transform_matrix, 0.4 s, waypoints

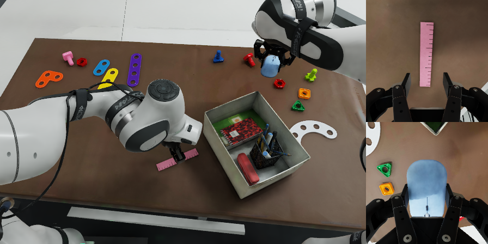R 624 -283 200, -3 -9 -100, 36 93 -10, 56. L 318 38 86, 0 -1 -100, -86 -51 0, 56. Camera -8 -38 847, 51 6 -86, 9 -100 -2
right matrix: -0.932 0.362 -0.030 0.624 0.363 0.927 -0.092 -0.283 -0.006 -0.097 -0.995 0.200; gripper: 0.056
left matrix: 0.511 -0.859 0.005 0.318 -0.859 -0.511 -0.010 0.038 0.011 0.001 -1.000 0.086; gripper: 0.056

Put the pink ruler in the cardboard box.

right matrix: -0.966 0.252 -0.062 0.565 0.257 0.961 -0.105 -0.262 0.033 -0.117 -0.993 0.237; gripper: 0.016
left matrix: 0.482 -0.876 -0.003 0.313 -0.876 -0.482 -0.001 0.051 0.000 0.003 -1.000 0.046; gripper: 0.057
